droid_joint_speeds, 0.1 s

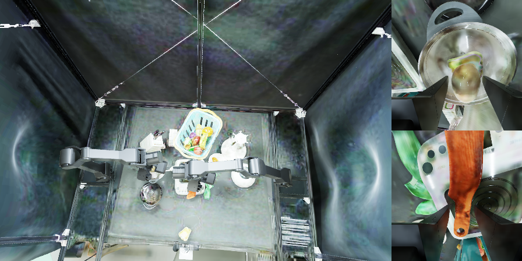R joints -7 133 115 -74 8 -73, 10 -19 47, 14 -4 -99, 26 97 0, 38. L joints 16 78 46 -45 -5 113, 52 205 59, 12 -22 -97, 25 95 -18, 53. Camera -264 -28 1331, 38 2 -93, 3 -100 -1

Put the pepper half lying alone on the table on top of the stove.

[0.07, 0.00, 0.32, -0.30, -0.05, 0.06, 0.53, -0.03, -0.13, 0.24, -0.39, 0.00, -0.02, 0.37]
